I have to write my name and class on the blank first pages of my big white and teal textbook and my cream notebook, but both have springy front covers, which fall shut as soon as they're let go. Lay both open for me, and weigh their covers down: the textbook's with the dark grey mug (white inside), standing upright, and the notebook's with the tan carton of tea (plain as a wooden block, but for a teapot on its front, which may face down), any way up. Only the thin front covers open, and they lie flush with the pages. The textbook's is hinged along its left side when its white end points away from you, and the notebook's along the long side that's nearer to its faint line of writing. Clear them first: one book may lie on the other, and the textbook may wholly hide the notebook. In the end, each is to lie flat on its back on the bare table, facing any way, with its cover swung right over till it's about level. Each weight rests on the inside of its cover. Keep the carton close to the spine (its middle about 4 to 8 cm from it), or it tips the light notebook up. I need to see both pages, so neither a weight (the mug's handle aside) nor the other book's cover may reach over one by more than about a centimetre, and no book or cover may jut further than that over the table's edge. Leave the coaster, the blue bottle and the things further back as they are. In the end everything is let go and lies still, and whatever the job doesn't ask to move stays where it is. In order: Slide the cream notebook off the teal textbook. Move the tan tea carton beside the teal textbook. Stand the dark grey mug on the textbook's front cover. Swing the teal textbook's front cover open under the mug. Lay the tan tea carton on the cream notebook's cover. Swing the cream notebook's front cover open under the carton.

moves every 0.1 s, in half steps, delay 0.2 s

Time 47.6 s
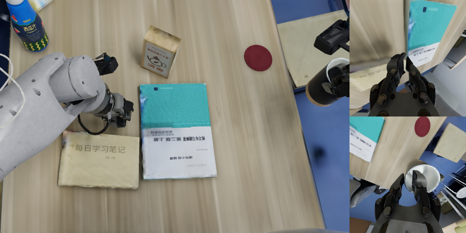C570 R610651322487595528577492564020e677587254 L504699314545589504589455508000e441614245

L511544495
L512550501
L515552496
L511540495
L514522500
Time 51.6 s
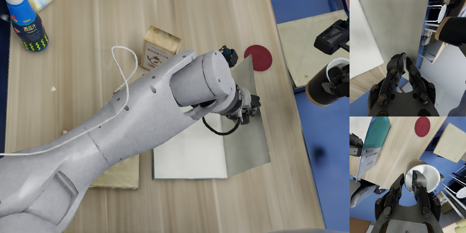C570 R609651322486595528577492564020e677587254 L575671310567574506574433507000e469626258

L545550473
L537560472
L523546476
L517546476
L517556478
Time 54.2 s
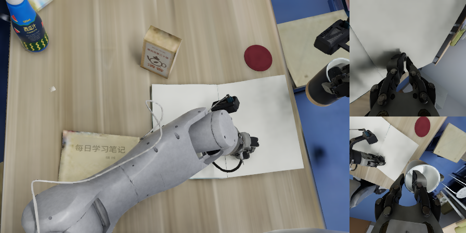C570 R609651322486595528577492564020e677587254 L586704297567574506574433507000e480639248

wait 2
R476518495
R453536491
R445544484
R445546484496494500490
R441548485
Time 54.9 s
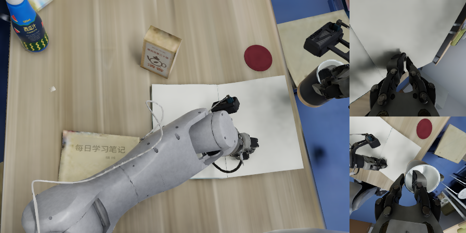C570 R604655322486595529578492563020e675588257 L586704297566575505574433507000e480639248

R447544486
R453552485
R459562489
R475546489
R489548491
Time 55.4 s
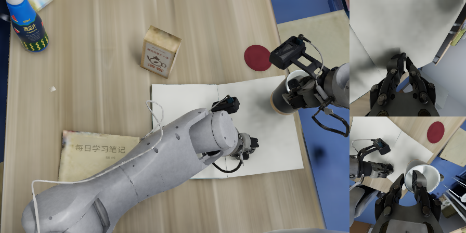C570 R591666320485595528576493564020e669591266 L586704297566575505574433507000e480639248

R494558497
R495560493 L480478500
R493546493 L458454497
R492536497 L448442500
R494524495e494520503 L467458504
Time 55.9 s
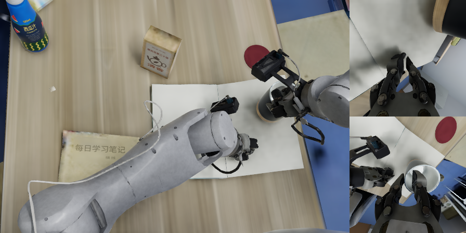C570 R588678319485595527576493564020e666595269 L584702296566575505575434507000e478639247

R494524495e494520501 L462468498506506503500
R492528497 L447466490507510507500
R492526497 L450472494507508507500
R494526495 L449482488511516509500
R496528496 L438488477515526514500
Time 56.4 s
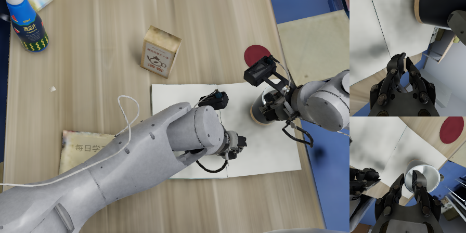C570 R586684319486595527576493564020e664599270 L572693295564577505577436502000e466635247

R498522496 L453492487511518511500
R500518496 L453492487511516511500
R500518498 L440492477514524516500
R500514498 L453494487511516511500
R500508496498498498532 L455492487513518511500e471482491
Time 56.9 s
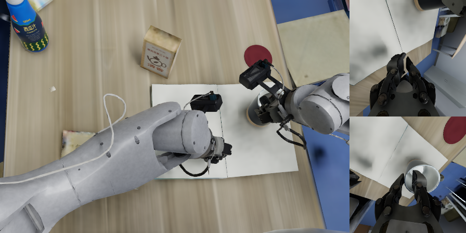C570 R585688318485595527576493564020e662601271 L560691290557582503581445482000e456628247

R500504498500498498532 L440492477516524516500e463476488
R502504498500498500526 L453494485511516511500
R503506494498500500507 L455494485511518511500
R503506494 L442494477514524516500
R502504496 L455494485509516511500
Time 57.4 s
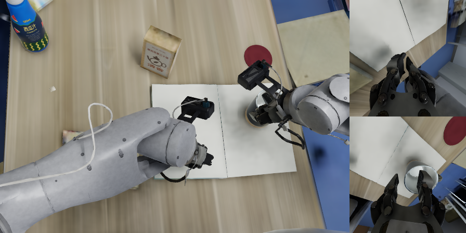C570 R585689319485595528576493565050e662601272 L548690286548588504582457463000e448622246

R502484496 L455496485511518511500
R500466496 L442496479516524516500
R500450500 L430498474518528518500
R500444504 L434498475516528518500
R502432504 L438500477516526518500
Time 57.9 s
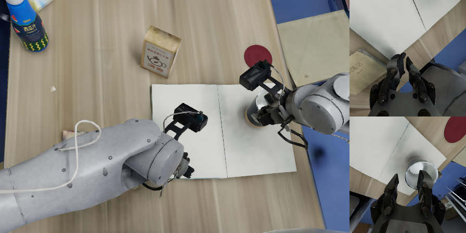C570 R585686317486596526575493565050e663600271 L535689281537593507577473443000e440614243

R502424502 L444498480514524518500
R502438504e511490491 L460500483511518513500e482488478
R482446516504494502500e498498504 L465500486511516509500e485492476
R463450524503490506500 L464502484511516509500
R450444533503488508500 L460502483511518513500
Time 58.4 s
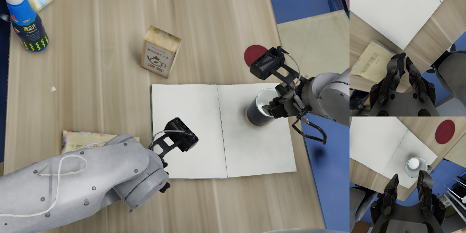C570 R585671317486595526575493566050e664595270 L521689276526596512566492425000e434608238

R443458538503486506506 L460502483511520513500
R437472543503486506506 L460502483511520513500
R435480539503488506500 L460504483511518513500
R435486541503488506507 L464504484511518513500
R433492541503486508507 L462504484511518511500
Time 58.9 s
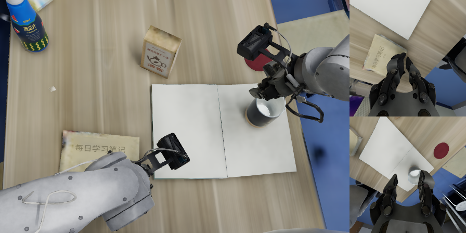C570 R573662325478594526568496574055e658595276 L512690272519596519552506415000e430604233

R431494543503488508500 L462504484511518511500
R455496525502494504500 L475502489507510509500
R453496525502492504507 L477500489507510507500
R444498534501488506507 L469502490509514509500
R431496541503488508500 L464504484509516513500
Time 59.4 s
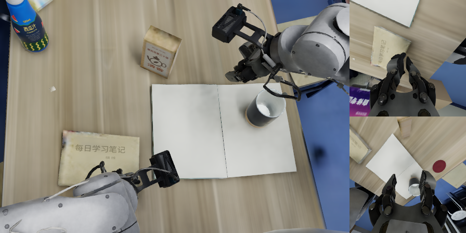C570 R560661334471592525561497580063e647596284 L504692269513596525539519410000e427601228

R453496525502494504500 L477502489507512509500
R453496525502492504506 L477504487507512507500e493496473
R444498534501488506506e450516517 L471508489509516509500
R431496541503488508500e438518517 L466508484509516511500
R453498523502494504500 L477504489505510509500
